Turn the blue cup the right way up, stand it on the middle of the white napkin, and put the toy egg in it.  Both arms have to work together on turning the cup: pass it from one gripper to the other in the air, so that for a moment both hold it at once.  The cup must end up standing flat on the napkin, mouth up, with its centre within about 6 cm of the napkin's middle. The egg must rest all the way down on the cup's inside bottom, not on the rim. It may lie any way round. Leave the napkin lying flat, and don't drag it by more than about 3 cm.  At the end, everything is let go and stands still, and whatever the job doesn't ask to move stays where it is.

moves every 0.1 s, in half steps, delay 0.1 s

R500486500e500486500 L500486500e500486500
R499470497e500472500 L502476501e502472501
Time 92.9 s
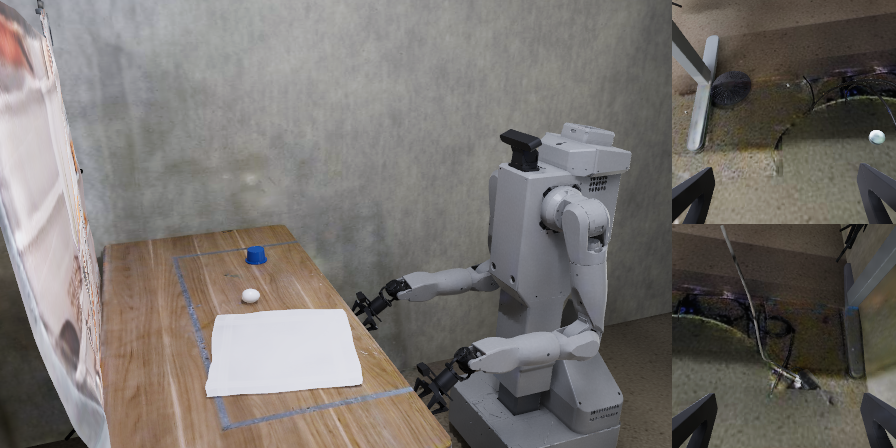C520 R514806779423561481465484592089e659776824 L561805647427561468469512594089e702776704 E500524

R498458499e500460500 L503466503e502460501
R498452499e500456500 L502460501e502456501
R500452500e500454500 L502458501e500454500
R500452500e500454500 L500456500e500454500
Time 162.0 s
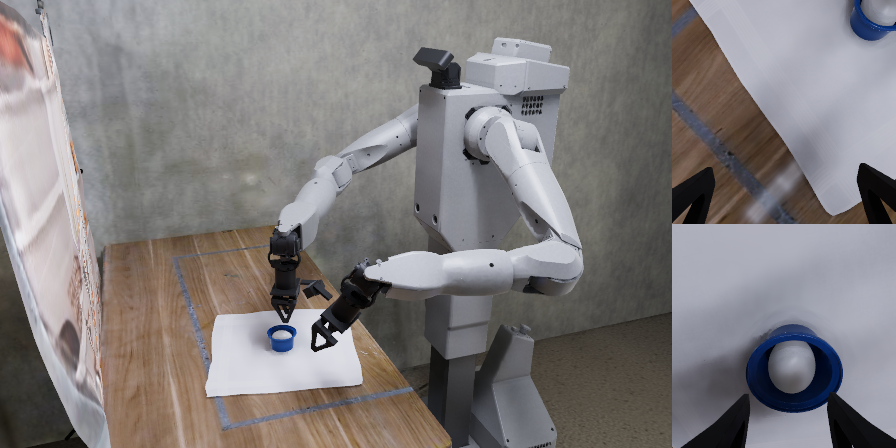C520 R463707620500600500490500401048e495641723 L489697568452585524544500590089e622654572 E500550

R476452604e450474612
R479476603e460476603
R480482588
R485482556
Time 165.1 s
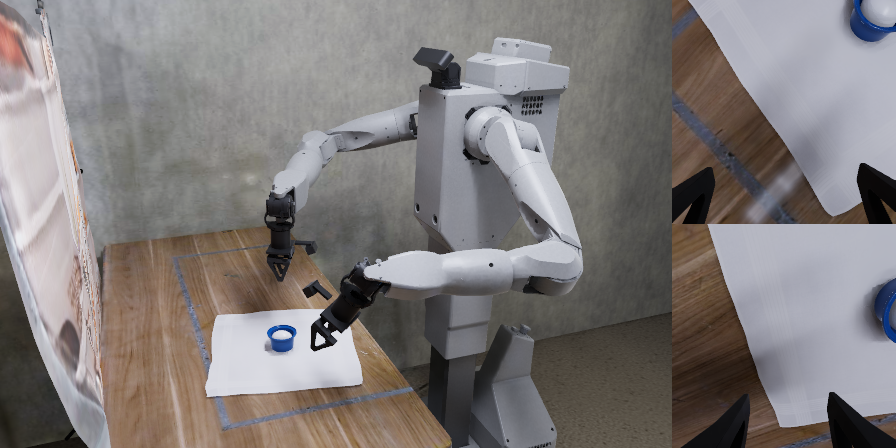C520 R458696654499600501489501401048e482629759 L489696568452585524544500590089e622654572 E500550

hold
hold
hold
hold
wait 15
done
